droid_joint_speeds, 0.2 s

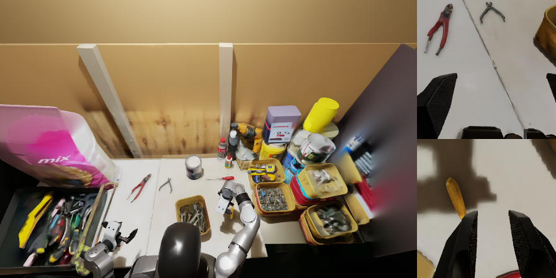R joints -90 -51 92 39 6 -49 72, 303 -156 103, -10 6 -99, 43 91 1, 26. L joints 23 39 73 -46 -19 72 -79, 160 291 187, 76 -27 -59, -31 -95 4, 82. Camera -50 -61 1051, 66 0 -75, 3 -100 2

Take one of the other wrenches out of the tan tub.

[-0.11, 0.08, -0.01, -0.56, 0.31, 0.77, 0.10, 0.67, 0.00, 0.00, 0.00, 0.00, 0.00, 0.00, 0.00, 0.00]
